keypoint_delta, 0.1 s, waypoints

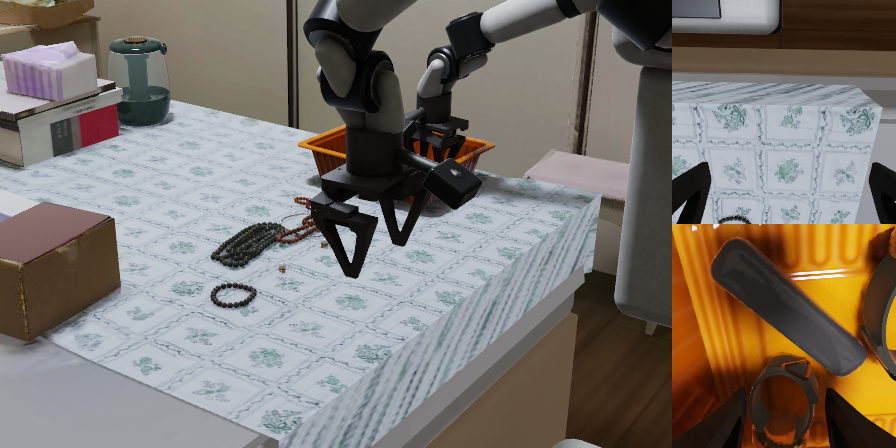R 158 589 1623, 0 100 0, -74 0 68, 44. L 41 440 972, 3 100 0, -56 1 -83, 89. Camera 616, 0 39 92, 100 0 0

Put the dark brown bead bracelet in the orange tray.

R495464495498499503506500498 L500500500502500504496500497
